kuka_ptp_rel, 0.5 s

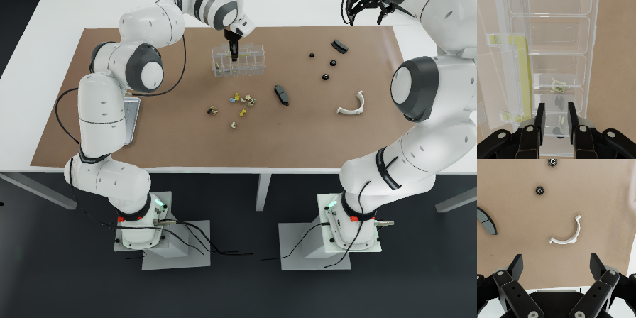R joints -1 -5 1 -99 -3 91 4, 520 -410 337, -6 -6 -100, -3 -100 6, 87. L joints -18 37 -22 -78 16 113 46, 633 46 92, 3 1 -100, -100 -8 -3, 27. Camera -302 3 987, 43 2 -90, 1 -100 -2

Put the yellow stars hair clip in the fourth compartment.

R: GRIP(87.6)
L: PTP_REL {A1 -0.04, A2 -11.13, A3 -0.94, A4 -17.72, A5 -3.25, A6 7.17, A7 -16.16}
L: GRIP(53.7)
